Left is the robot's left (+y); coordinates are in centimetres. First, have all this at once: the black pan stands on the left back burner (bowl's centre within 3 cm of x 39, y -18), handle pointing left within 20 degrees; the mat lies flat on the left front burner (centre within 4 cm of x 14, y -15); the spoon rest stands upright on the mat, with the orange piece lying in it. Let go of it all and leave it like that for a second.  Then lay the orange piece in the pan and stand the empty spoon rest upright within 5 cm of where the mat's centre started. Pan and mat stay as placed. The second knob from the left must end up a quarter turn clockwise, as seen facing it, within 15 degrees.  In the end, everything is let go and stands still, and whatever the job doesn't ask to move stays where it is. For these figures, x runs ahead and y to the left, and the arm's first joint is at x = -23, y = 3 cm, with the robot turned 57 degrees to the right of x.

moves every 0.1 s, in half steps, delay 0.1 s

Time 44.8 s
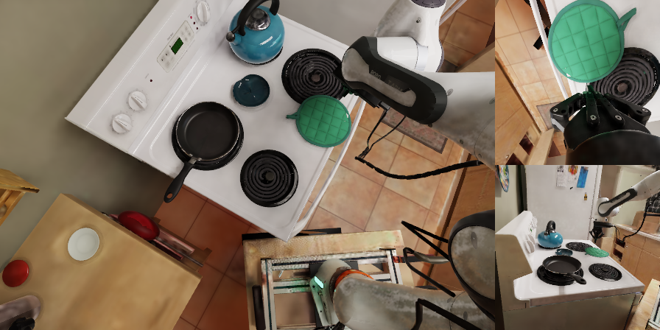C577 R586672348499600501427499568000e588562236

R508512493
R506508494
R500506496
R497502496
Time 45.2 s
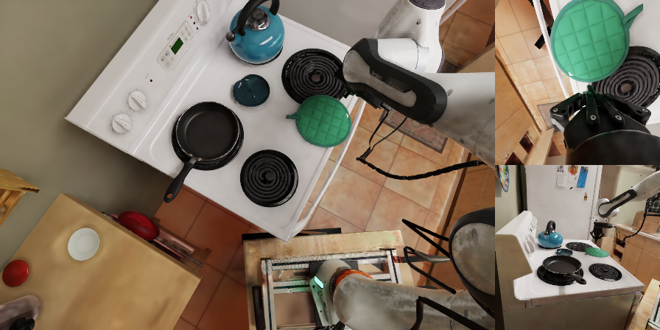C577 R588673348500600500426500567000e588562237

R497500496
R497498496
hold
hold
